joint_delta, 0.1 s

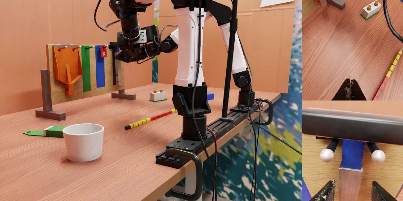R joints 16 107 66 29 15 2, 549 -146 212, 98 1 -21, 2 -100 3, 41. L joints -22 90 80 -44 27 25, 350 29 234, 32 -62 -71, -84 -53 8, 0. Camera -320 965 277, 53 -83 -19, -84 -54 0

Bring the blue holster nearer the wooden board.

R511448443505516504501
